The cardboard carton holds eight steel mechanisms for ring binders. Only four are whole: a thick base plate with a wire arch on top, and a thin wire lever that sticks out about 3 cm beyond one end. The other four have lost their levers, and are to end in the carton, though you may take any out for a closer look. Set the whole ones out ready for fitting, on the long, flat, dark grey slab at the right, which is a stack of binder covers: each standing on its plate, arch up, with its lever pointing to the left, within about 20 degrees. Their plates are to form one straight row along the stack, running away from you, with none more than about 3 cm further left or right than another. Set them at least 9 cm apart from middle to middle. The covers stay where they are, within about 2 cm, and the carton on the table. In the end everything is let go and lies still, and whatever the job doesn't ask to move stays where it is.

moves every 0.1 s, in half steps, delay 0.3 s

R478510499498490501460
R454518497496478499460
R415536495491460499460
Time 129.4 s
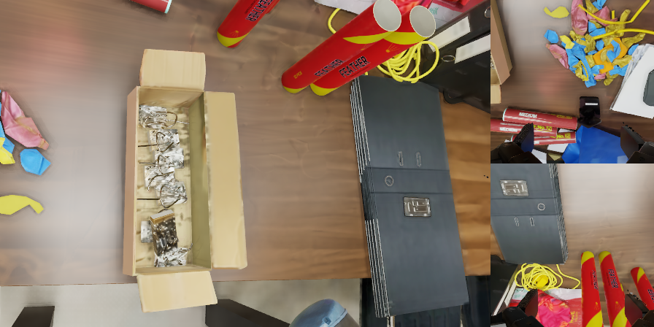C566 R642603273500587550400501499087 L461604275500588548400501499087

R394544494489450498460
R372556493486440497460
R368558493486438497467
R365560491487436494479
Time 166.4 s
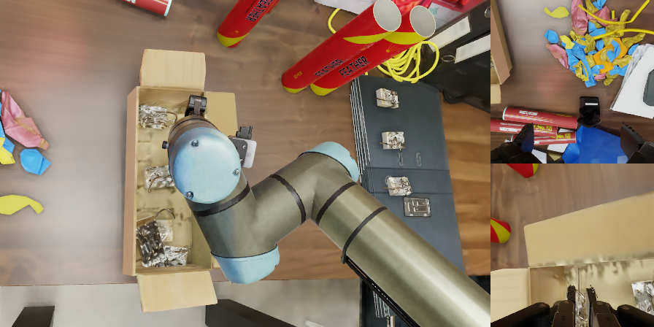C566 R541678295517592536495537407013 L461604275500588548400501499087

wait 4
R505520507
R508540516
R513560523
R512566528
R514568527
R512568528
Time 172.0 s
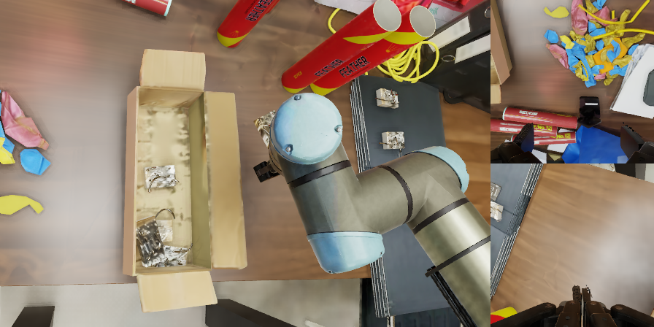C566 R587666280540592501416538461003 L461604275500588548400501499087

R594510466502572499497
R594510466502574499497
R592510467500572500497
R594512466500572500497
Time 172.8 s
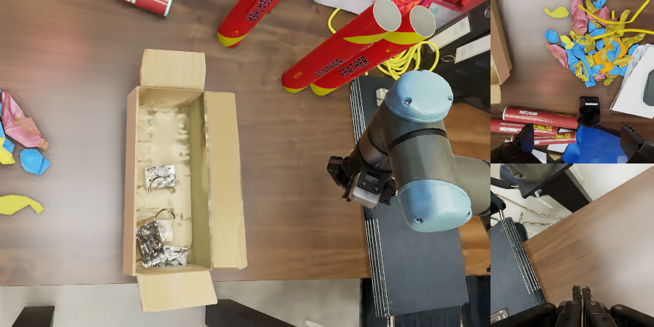C566 R621670268526591469418538544003 L461604275500588548400501499087

R613532459500572500497
R621540458500572500497
R625544459500572500497
R612560462500562500497
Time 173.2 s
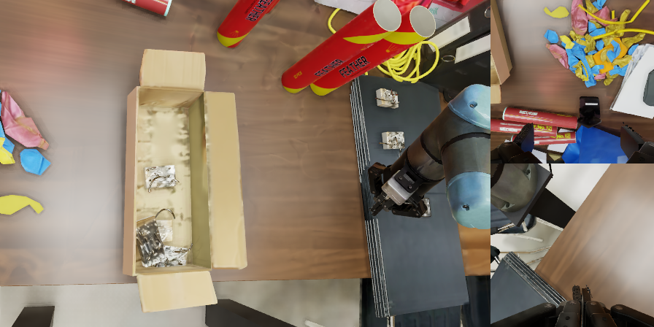C566 R638673262511591461443538573003 L461604275500588548400501499087

R598570466500556500497
R558586479498534501497
R530592489498516501497
R501576497
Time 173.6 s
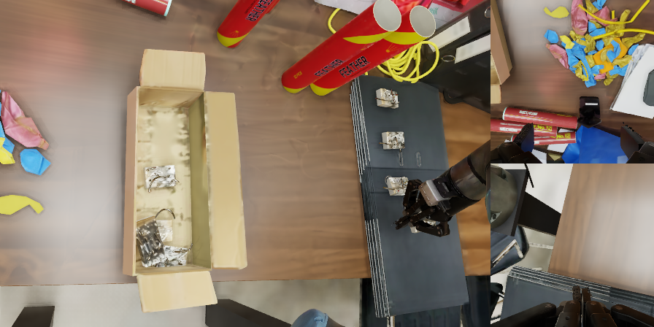C566 R660680255494592460479538590003 L461604275500588548400501499087

R501556497
R500534500
R499530498
R499518498
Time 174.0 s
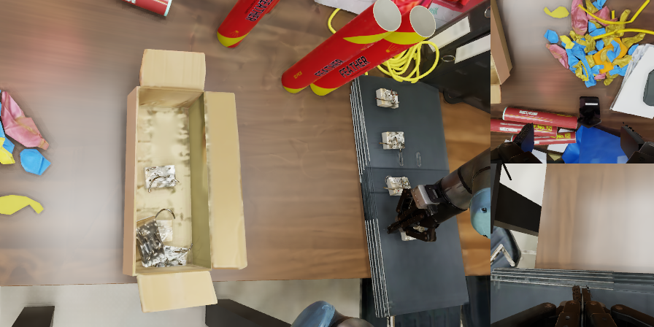C566 R668697253488591461493538592003 L461604275500588548400501499087

R499510498
R499502498500500500514
R499502498500500500510
R499502498500500500510
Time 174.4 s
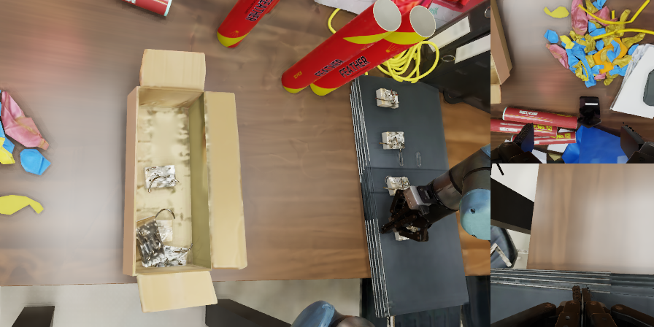C566 R668701253488591461493538592003 L461604275500588548400501499087

hold
hold
hold
R503484508
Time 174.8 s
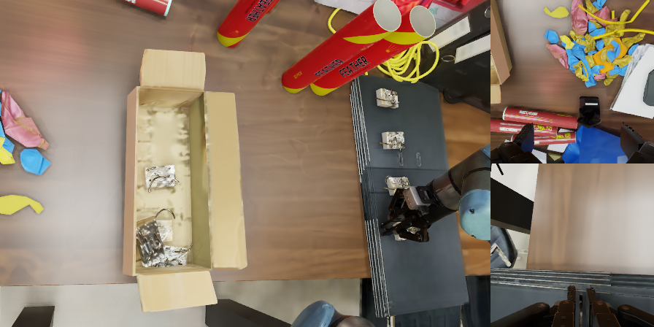C566 R668701252488591461493538592013 L461604275500588548400501499087

R505468515
R508438527
R508422533
R511394541502500499540
R511378543500500500540
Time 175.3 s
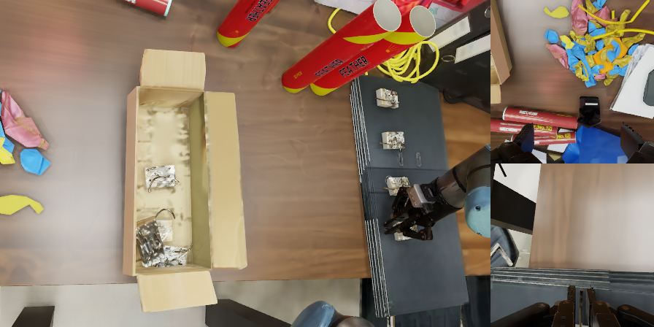C566 R668699253488591461493538592013 L461604275500588548400501499087

R512376540500500500540
R510388535500500500540
R507420525502500499540
R503442520502500499534
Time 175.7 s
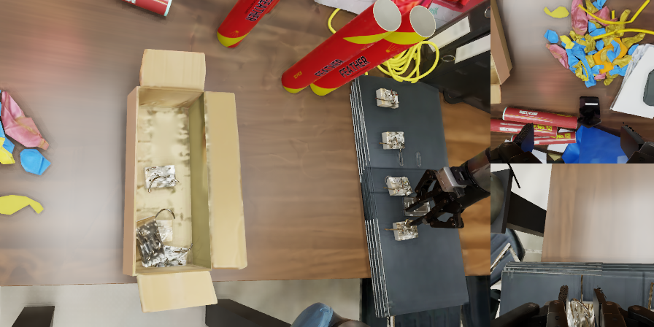C566 R670682260488591461493538592028 L461604275500588548400501499087

R502474510500500500520
R499486504500500500508
hold
hold
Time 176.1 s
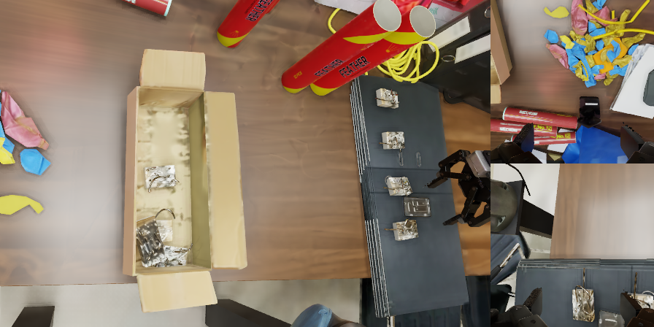C566 R671665265488591461493538592084 L461604275500588548400501499087

hold
hold
hold
hold
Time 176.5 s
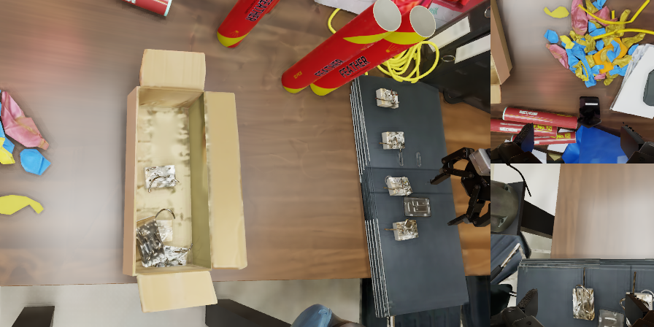C566 R671664265487591461493538592088 L461604275500588548400501499087

hold
hold
hold
hold
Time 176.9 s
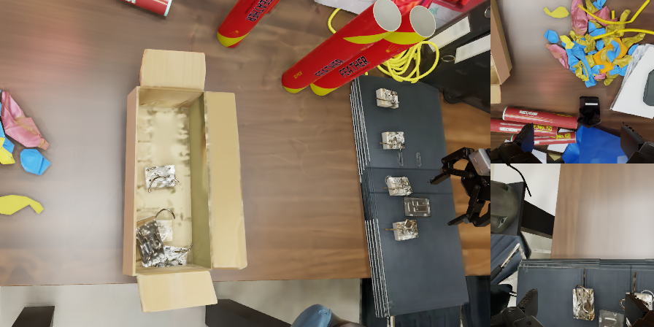C566 R671664265488591461493538592088 L461604275500588548400501499087

hold
hold
hold
hold
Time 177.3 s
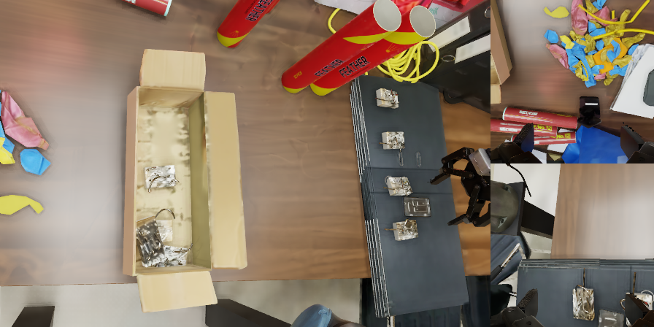C566 R671664265488591461493538592088 L461604275500588548400501499087

done
